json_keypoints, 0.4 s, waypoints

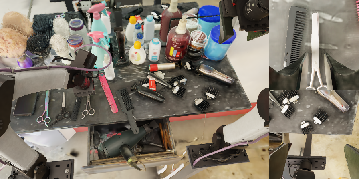R 276 -352 304, 45 2 -89, 2 -100 -1, 87. L 302 158 20, 46 3 -89, 2 -100 -2, 25. Camera -127 2 709, 53 -6 -85, -11 -99 0
{"right": {"points": [222.3, -353.9, 411.1, 274.5, -298.4, 304.0, 277.1, -405.3, 303.3]}, "left": {"points": [246.3, 154.6, 126.7, 302.2, 135.7, 19.9, 301.6, 180.2, 20.9]}}

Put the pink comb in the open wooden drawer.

{"right": {"points": [222.3, -353.9, 411.1, 274.4, -298.3, 304.1, 277.1, -405.3, 303.4]}, "left": {"points": [240.6, 146.1, 147.3, 298.0, 127.1, 41.2, 296.5, 172.3, 42.0]}}
